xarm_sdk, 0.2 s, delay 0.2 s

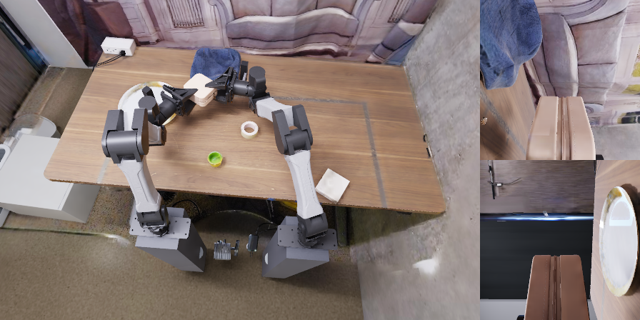R 480 131 151, 15 99 0, -2 0 -100, 51. L 454 176 150, 85 -53 0, 0 0 100, 47. Camera -196 -18 897, 47 1 -88, 7 -100 2
right.set_servo_cartesian([480.3, 131.3, 151.0, -90.2, 1.0, -8.3])
right.set_gripper_position(588)
left.set_servo_cartesian([454.2, 175.8, 149.5, 90.0, -0.1, 58.0])
left.set_gripper_position(536)

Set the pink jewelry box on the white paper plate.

right.set_servo_cartesian([469.5, 89.6, 141.1, -91.3, 0.1, -7.4])
right.set_gripper_position(850)
left.set_servo_cartesian([452.6, 203.6, 133.3, 95.3, 1.2, 57.5])
left.set_gripper_position(393)
